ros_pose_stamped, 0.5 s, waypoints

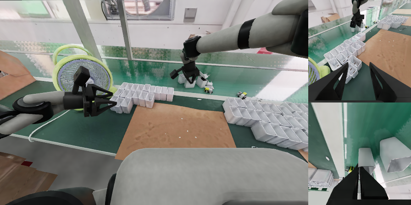R 557 -162 44, 1 -34 -94, 100 6 -1, 2. L 335 225 117, 48 -78 -40, -87 -50 -7, 55. Base. Camera 61 60 375, 70 0 -71, 0 -100 0
right_pose: {position: {x: 0.5571, y: -0.1619, z: 0.0438}, orientation: {x: 0.673, y: 0.719, z: -0.122, w: 0.125}}
right_gripper: {position: 0.0017}
left_pose: {position: {x: 0.3347, y: 0.2245, z: 0.1170}, orientation: {x: 0.714, y: -0.434, z: 0.488, w: 0.250}}
left_gripper: {position: 0.0548}
base: {forward: 0.0000, left: 0.0000, turn_left: 0.000}

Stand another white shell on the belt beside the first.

right_pose: {position: {x: 0.5575, y: -0.1612, z: 0.0430}, orientation: {x: 0.673, y: 0.719, z: -0.122, w: 0.125}}
right_gripper: {position: 0.0258}
left_pose: {position: {x: 0.3348, y: 0.2245, z: 0.1170}, orientation: {x: 0.714, y: -0.434, z: 0.489, w: 0.250}}
left_gripper: {position: 0.0564}
base: {forward: -0.0001, left: 0.0000, turn_left: 0.000}
